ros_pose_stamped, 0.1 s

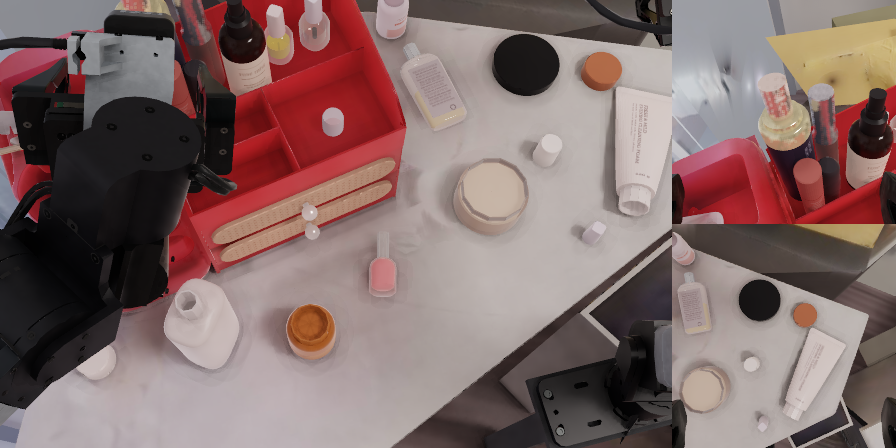R 273 -359 306, 49 -3 -87, -2 -100 2, 98. L 292 101 323, 93 -9 -35, -17 -97 -19, 98. Camera -39 24 829, 34 -8 -94, -23 -97 0
right_pose: {position: {x: 0.2730, y: -0.3589, z: 0.3062}, orientation: {x: 0.967, y: -0.005, z: 0.255, w: 0.012}}
right_gripper: {position: 0.0982}
left_pose: {position: {x: 0.2918, y: 0.1009, z: 0.3228}, orientation: {x: -0.813, y: 0.124, z: -0.568, w: 0.030}}
left_gripper: {position: 0.0982}

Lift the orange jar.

left_pose: {position: {x: 0.2805, y: 0.0738, z: 0.3085}, orientation: {x: -0.807, y: 0.137, z: -0.574, w: 0.022}}
